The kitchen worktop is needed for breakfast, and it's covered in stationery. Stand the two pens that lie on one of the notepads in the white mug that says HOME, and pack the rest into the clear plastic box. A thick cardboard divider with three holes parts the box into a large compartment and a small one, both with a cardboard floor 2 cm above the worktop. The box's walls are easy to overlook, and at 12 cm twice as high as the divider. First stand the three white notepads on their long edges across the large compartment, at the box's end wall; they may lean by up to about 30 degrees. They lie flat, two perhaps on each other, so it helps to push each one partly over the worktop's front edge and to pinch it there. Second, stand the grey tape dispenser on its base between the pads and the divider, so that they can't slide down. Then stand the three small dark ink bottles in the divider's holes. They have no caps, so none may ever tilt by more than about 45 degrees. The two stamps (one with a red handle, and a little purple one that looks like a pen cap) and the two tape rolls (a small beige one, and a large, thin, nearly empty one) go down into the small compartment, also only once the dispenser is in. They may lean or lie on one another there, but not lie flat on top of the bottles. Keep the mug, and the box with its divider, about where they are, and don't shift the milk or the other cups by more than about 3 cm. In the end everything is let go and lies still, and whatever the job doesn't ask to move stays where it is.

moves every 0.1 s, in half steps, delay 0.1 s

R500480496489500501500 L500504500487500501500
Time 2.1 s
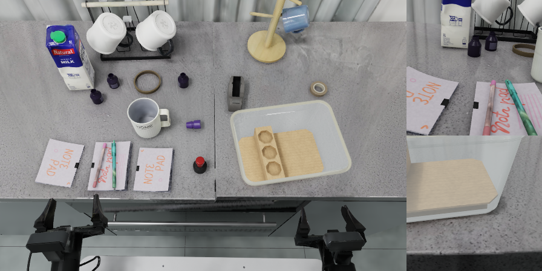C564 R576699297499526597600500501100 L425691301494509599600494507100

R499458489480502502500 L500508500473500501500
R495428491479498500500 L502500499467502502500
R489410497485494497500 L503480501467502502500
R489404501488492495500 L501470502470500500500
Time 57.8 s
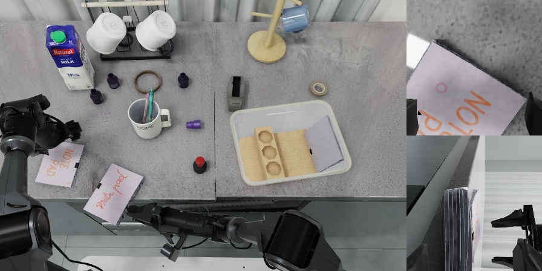C564 R457706294402511517489401501056 L405701341493598516591500542073

L483498507
L491498505
L496498505
L497496504
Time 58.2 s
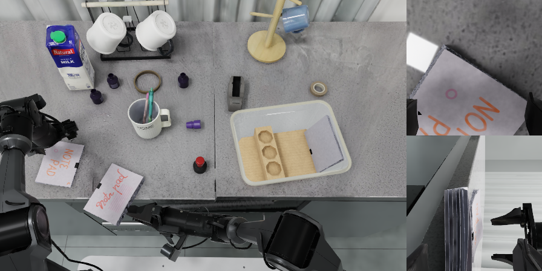C564 R457706294402511517489401501056 L403701341493598516590500544073

L497496504
L497496504
L497498504
hold
hold
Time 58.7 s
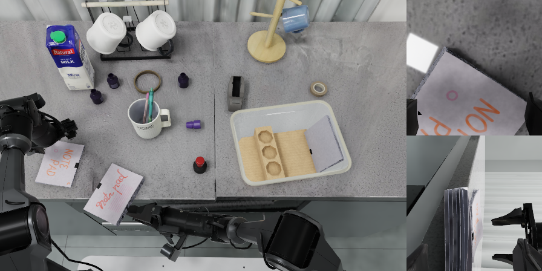C564 R457706294402511517489401501056 L403701342493598516590500543073

hold
hold
R490502494498488501500
R480502488499478503500
R466504496498474505500
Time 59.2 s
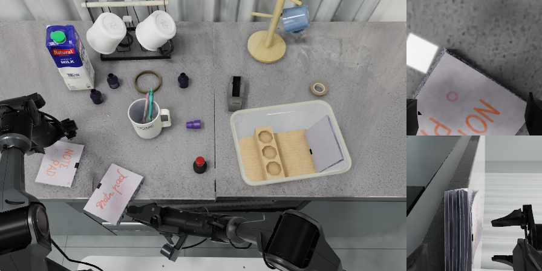C564 R456706294402510515490401501056 L403701342493598516590500543073

R462506510498476505500
R456506515499484503500
R451504514498492501500
R448496509499496503500
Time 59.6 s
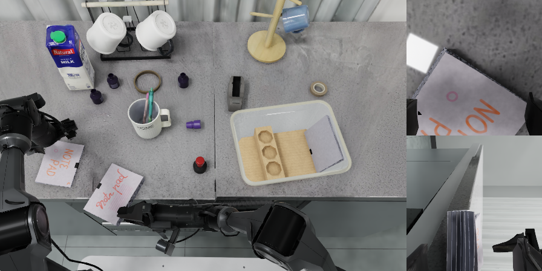C564 R450708294400509503491400500056 L403701342493598516590500543073

R447496504
R463498500
R479500500
R493500504497502499460
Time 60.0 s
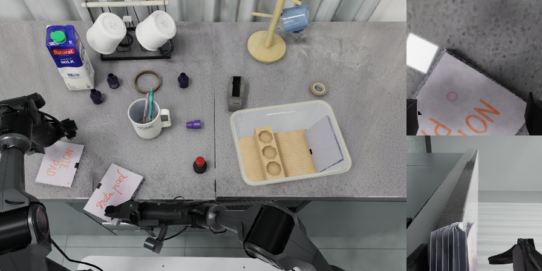C564 R442707294400507501493400498056 L403701342493598516590500543073

R498500508497504499460
R499498510497504499460
R498496508498502501476
R498494505500502500492
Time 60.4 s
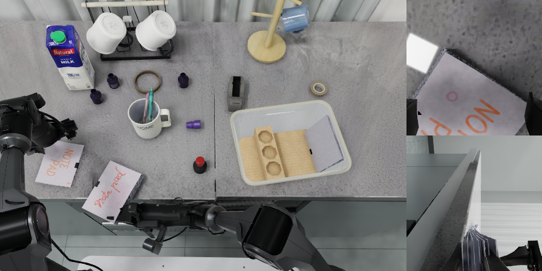C564 R442708294400508501492400499009 L403701342493598516590500543073

R500492504501502502492
R499494503501500502492
R507470501500500500492
R518448499498500497492
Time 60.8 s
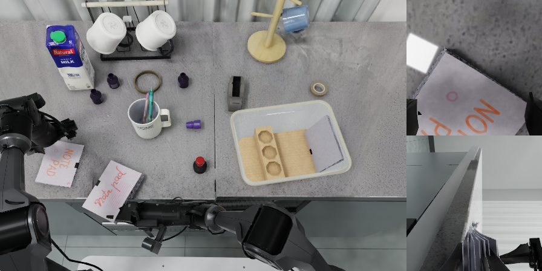C564 R442708295400508502492400501009 L403701342493598516590500543073

R524422498500500500492
R529410498504498503492
R522440499
R513474499
